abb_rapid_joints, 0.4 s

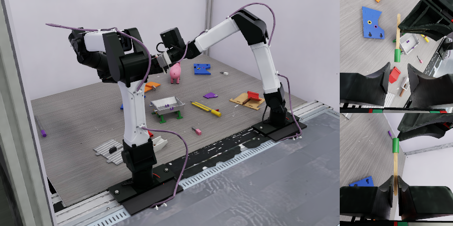R joints 33 113 76 13 -52 -84, 390 88 178, 3 97 -24, 44 20 87, 7. L joints -1 94 79 -47 52 18, 350 174 199, 29 -79 -54, -64 -58 51, 38. Camera -726 720 745, 71 -50 -50, -58 -82 0
T_ROB_R: MoveAbsJ [33.4,112.8,76.2,12.6,-52.3,-83.8], vmax, fine, tool0;
T_ROB_R: g_MoveTo 7.1;
T_ROB_L: MoveAbsJ [-0.6,94.1,79.3,-47.1,51.6,18.5], vmax, fine, tool0;
T_ROB_L: g_MoveTo 38.4;

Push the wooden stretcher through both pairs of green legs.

T_ROB_R: MoveAbsJ [33.4,112.8,76.2,12.6,-52.2,-83.7], vmax, fine, tool0;
T_ROB_R: g_MoveTo 0.0;
T_ROB_L: MoveAbsJ [-2.2,94.3,77.9,-42.4,51.3,17.2], vmax, fine, tool0;
T_ROB_L: g_MoveTo 39.6;
